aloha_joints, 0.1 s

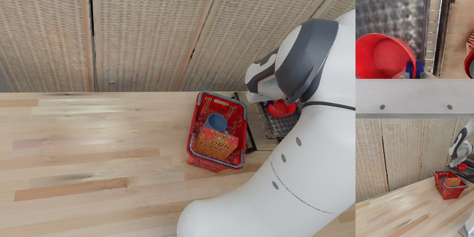R joints -21 19 -16 -127 -11 151 19, 451 -365 155, 0 -22 -97, 0 97 -22, 5. Camera -16 245 806, 51 -29 -81, -17 -96 24
[-0.372, 0.323, -0.283, -2.213, -0.191, 2.642, 0.327, 0.06]

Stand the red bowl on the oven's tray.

[-0.374, 0.321, -0.281, -2.214, -0.192, 2.641, 0.328, 0.33]
